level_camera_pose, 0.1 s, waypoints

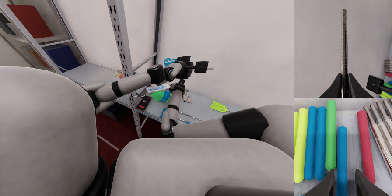R 278 511 553, 35 73 58, 86 0 -51, 23. L 242 210 424, 83 27 48, -1 88 -48, 8. Base. Camera 530, -1 72 70, 100 1 0
R569628388535573558586500449023 L560553356583527548499588452008 B500500500

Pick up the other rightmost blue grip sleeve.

R569628388535574558586500449024 L560552356583528548499587451000 B499500499
